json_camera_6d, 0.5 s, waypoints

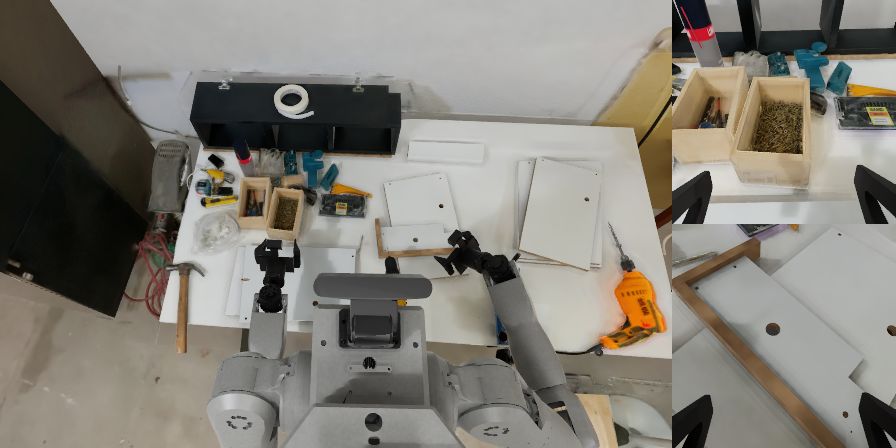R 352 76 1391, -51 -25 82, 67 -72 20, 90. L -173 58 1355, 4 -71 70, 100 4 -1, 89. Camera 1440, -1 -39 -92
{"right": {"position": [0.352, 0.076, 1.391], "rotation": [-0.537, -0.650, -0.538, 0.669, -0.716, 0.198], "gripper": 0.090}, "left": {"position": [-0.173, 0.058, 1.355], "rotation": [0.024, -0.698, -0.716, 0.999, 0.043, -0.009], "gripper": 0.089}}

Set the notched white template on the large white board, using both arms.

{"right": {"position": [0.367, 0.066, 1.404], "rotation": [-0.710, -0.485, -0.510, 0.383, -0.874, 0.298], "gripper": 0.089}, "left": {"position": [-0.172, 0.060, 1.357], "rotation": [0.024, -0.698, -0.716, 0.999, 0.043, -0.009], "gripper": 0.089}}
